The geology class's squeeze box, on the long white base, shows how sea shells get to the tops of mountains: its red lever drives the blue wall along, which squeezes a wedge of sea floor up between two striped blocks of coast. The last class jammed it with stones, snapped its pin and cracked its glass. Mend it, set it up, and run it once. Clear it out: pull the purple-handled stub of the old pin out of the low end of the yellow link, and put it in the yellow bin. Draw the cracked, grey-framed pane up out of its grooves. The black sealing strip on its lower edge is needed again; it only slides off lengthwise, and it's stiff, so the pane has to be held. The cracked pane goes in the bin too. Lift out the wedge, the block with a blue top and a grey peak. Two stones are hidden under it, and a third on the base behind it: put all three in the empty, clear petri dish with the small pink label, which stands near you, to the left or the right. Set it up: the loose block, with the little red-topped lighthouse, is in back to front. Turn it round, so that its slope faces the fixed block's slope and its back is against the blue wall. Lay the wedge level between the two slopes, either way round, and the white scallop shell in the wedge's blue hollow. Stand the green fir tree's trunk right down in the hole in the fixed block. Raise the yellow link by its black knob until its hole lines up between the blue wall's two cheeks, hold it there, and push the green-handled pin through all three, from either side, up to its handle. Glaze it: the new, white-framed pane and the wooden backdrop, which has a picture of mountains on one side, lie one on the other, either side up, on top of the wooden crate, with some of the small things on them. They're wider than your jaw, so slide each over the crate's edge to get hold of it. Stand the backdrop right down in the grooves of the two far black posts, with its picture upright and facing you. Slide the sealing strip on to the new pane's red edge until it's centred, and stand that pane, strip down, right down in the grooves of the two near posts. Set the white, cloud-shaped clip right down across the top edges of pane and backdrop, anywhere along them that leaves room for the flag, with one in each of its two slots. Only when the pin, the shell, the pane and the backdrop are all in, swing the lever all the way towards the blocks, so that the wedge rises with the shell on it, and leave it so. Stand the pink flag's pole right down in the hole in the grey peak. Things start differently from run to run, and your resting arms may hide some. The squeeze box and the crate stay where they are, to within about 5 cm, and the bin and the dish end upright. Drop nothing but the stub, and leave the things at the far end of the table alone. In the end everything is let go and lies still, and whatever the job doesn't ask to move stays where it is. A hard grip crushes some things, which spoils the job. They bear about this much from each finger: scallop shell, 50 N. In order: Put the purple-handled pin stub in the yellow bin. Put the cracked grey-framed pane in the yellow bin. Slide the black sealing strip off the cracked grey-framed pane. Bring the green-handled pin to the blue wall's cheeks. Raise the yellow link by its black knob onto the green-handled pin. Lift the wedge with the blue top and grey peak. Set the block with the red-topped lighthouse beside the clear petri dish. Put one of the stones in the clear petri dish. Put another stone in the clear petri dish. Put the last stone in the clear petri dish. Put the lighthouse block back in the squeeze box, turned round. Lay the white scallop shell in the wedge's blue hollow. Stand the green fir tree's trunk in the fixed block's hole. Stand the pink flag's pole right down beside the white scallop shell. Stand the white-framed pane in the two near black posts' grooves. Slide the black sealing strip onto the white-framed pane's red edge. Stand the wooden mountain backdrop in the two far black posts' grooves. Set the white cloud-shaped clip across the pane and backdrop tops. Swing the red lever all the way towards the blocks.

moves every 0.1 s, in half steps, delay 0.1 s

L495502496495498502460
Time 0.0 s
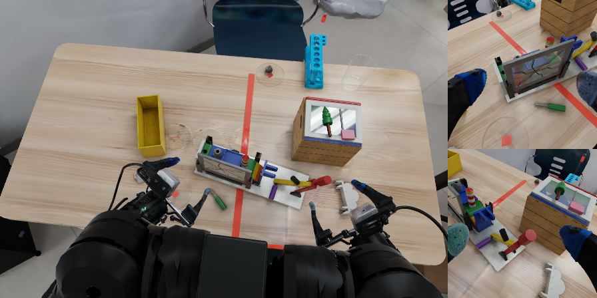C567 R558663291462526589589484542093e567624199 L486670305565533569571506430093e435630223

L489502496492498505460
L499510491483494507460
L510518489476492508470
L537526492473492509482
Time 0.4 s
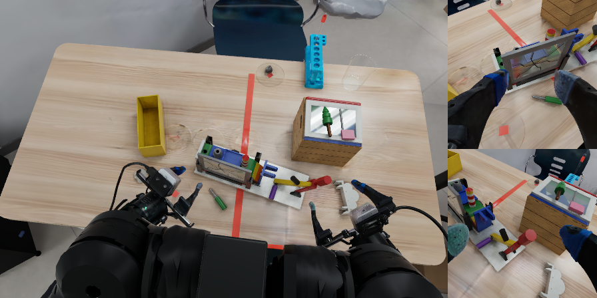C567 R558663291462526589589484542093e567624199 L486672303562542567573501432041e436630223

L556530497472490511494
L567526503475490510500
L567524503478492509500
L547514504485494505500
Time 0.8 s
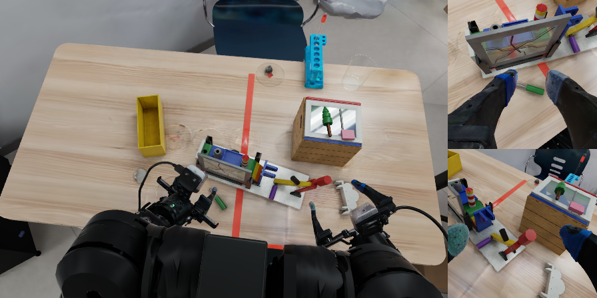C567 R558663291462526589589484542093e567624199 L496680301552561559578493438030e443637224

L545518504483494505500
L549534501477492511500
L544524501483494507500
L545524504483492507500
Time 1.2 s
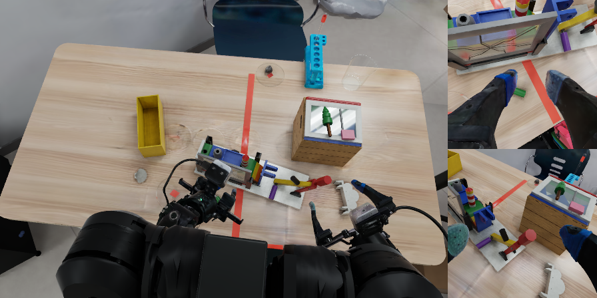C567 R558663291462526589589484542093e567624199 L506685300547572552581488443030e453645228

L551534501475490510500
L547522500482494504500
L544524503483494507500e528520546
L547534500479492511500e530522558
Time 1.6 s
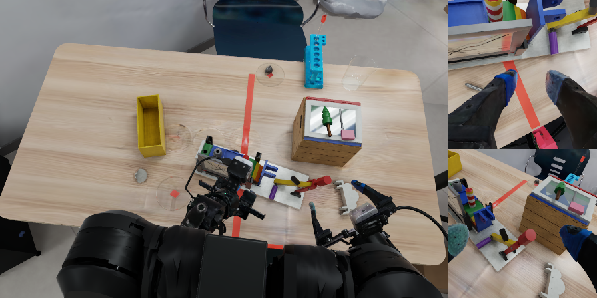C567 R558663291462526589589484542093e567624199 L516690300541581543585484450030e464650233

L545524506485496507500
L538520507487498506500
L529522508489496507500
L527520508492496505500e506508547
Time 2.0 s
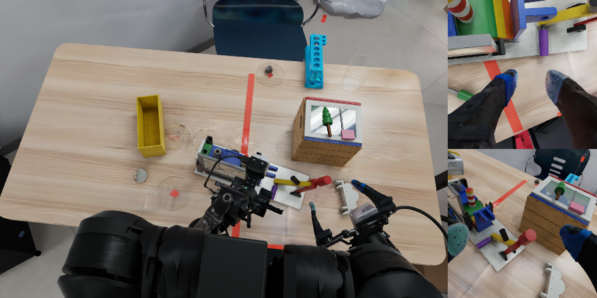C567 R558663291462526589589484542093e567624199 L525695300536587534587482455030e470652242

L519518507494498506500e493508549
L509516510497500508500
L499512508
L502510505e490502526
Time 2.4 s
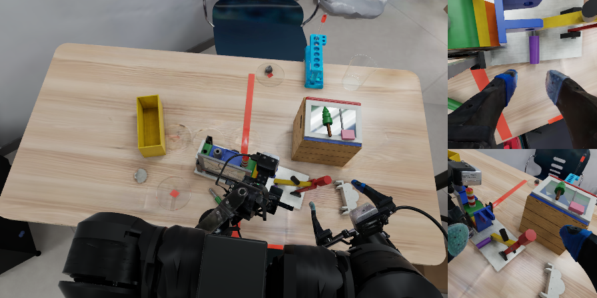C567 R558663291462526589589484542093e567624199 L529698301533589530588482457030e472653249

L508508507497498501500e492502533
L502510513
L500512513
L504510508499498504500
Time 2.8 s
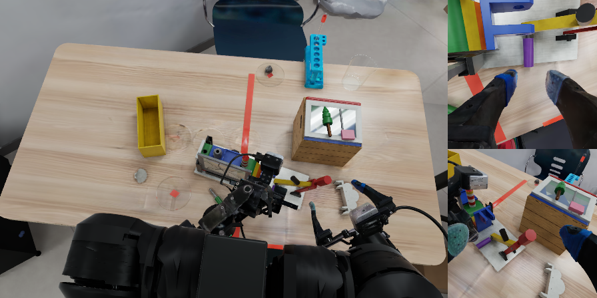C567 R558663291462526589589484542093e567624199 L532699301533590528589481458030e472654252

L502506507e500500519
L499500508e494500517
L494502506
L490504505
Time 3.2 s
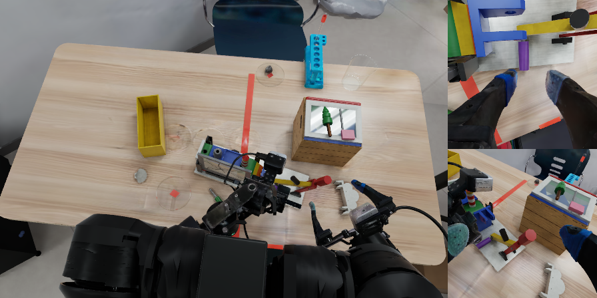C567 R558663291462526589589484542093e567624199 L534700301533590527589480458030e473654254

L490504505
L492504505
L494502504
L497502503
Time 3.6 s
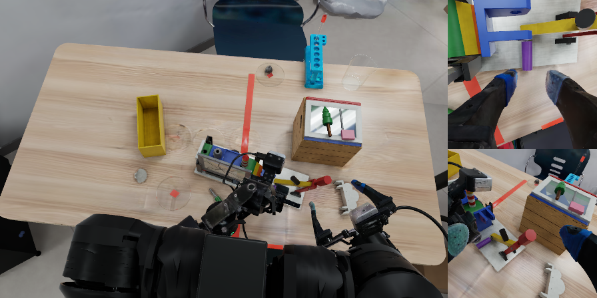C567 R558663291462526589589484542093e567624199 L533700302532590528589481458030e473654255

hold
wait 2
L500506500
L503514503501500503500
L506526506502500507500
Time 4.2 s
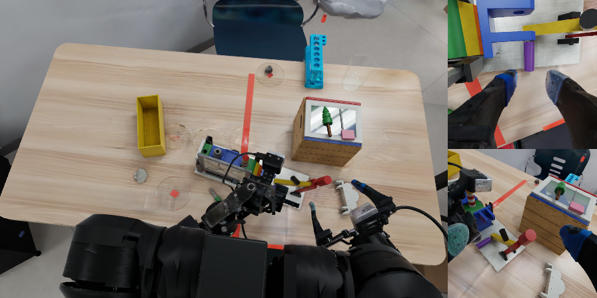C567 R558663291462526589589484542093e567624199 L532701302531591528589482459030e473653255

L510530508504498508500
L511520504
L510516502501500503500e507498515
L509516505503500503500e507498517
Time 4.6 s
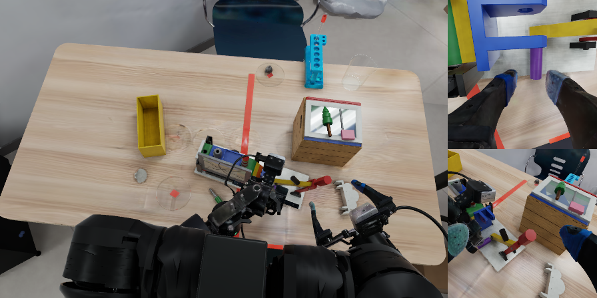C567 R558663291462526589589484542093e567624199 L533707303527592530591487460030e475653256

L506516506
L506514502501500504500
L510510502
L508512503501498503500
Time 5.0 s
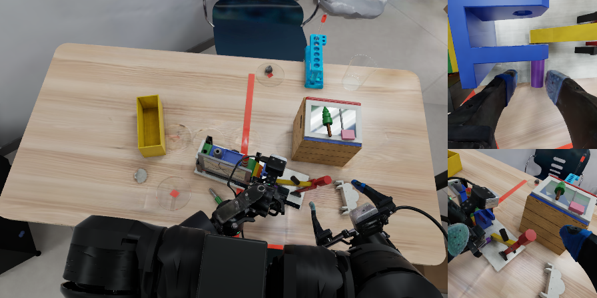C567 R558663291462526589589484542093e567624199 L534710304524592531591490460030e476653258

L507512505
L508506503
L501506498499500502471
L501504496497500501471
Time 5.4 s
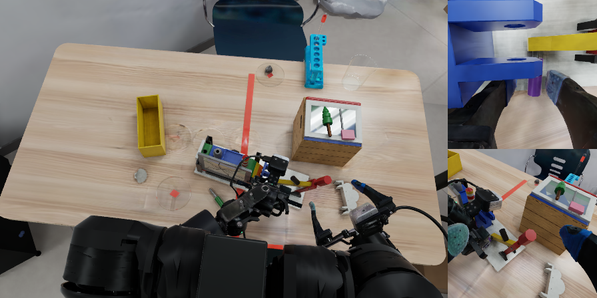C567 R558663291462526589589484542093e567624199 L535711305523591533591491460023e478653259

L499504496497500501485
L499502497499498502487
L499502497500498500487
L498502499500500500487e495500507
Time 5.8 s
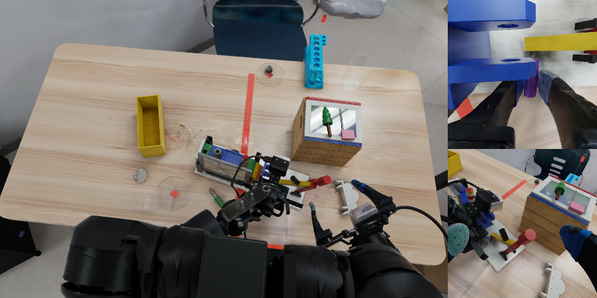C567 R558663291462526589589484542093e567624199 L535711305524591533591491460014e479653259

Le495500509
hold
hold
hold
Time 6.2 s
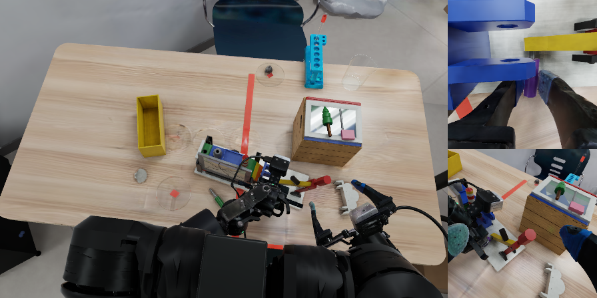C567 R558663291462526589589484542093e567624199 L536711305524591533591491460014e478653259

L496502492498500499490
L494502487497500497490
L492498480496500494490
L489498472495502492490
L487488472492508487490
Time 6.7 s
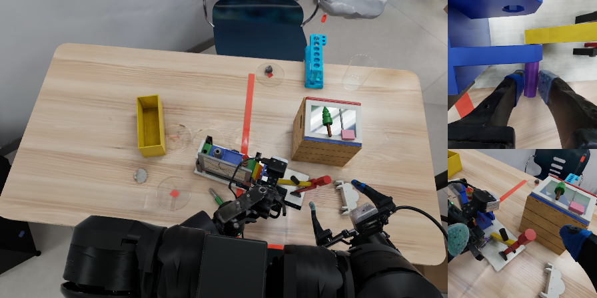C567 R558663291462526589589484542093e567624199 L534711303526591532591488460014e476653258

L488480474490512481490
L481460489493514483490
L472446494497516484490
L454436503506508489490
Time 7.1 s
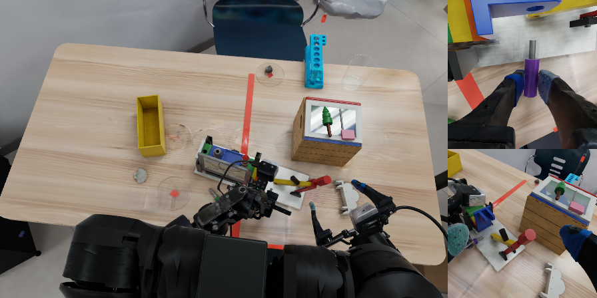C567 R558663291462526589589484542093e567624199 L530707299537590523585476453014e466653256

L437432503511500498490e426488486
L427428501516496502490e427482480
L423426502518494502490
L428444504512492502490
